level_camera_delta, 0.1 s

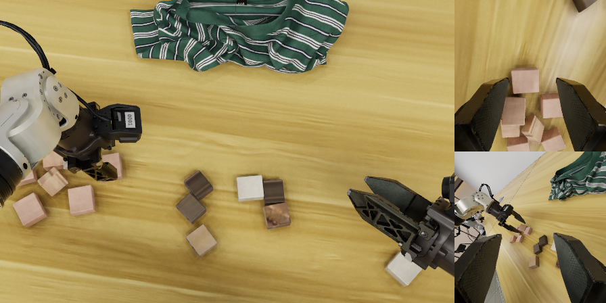R 145 597 162, -77 17 62, 53 70 47, 47. L -148 716 236, 26 96 -5, 14 -9 -99, 44. Camera 774, 0 95 32, 100 0 0

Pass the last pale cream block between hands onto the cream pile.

R500500500500500500501 L533486495504501490501
